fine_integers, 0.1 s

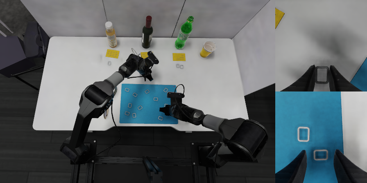R 215 -146 44, 23 -5 -97, -9 -100 3, 36. L 431 -10 51, 19 -29 -94, -82 -57 1, 18. Camera 40 47 912, 30 -1 -95, 2 -100 1
21546,-14649,4435,30763,-1275,3663,3634,43132,-1011,5109,25945,-13613,4650,1830

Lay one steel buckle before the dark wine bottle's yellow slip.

20892,-14339,4122,30880,-1122,3737,3656,49299,-728,3686,26814,-11664,5299,659
